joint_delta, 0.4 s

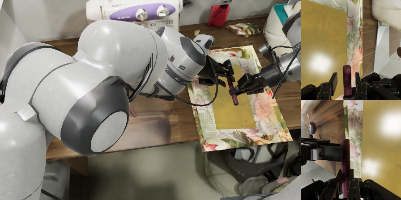R joints 11 17 -36 -138 57 110 -66, 415 -316 111, 1 75 -67, -2 -67 -75, 16. L joints -39 40 -8 -98 -74 147 21, 463 -302 115, -10 -74 -66, -2 -67 75, 37. Camera 2 5 873, 48 -2 -88, -9 -99 -3

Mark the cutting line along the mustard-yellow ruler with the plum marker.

R500500500500500500500484 L493521499523502505494493
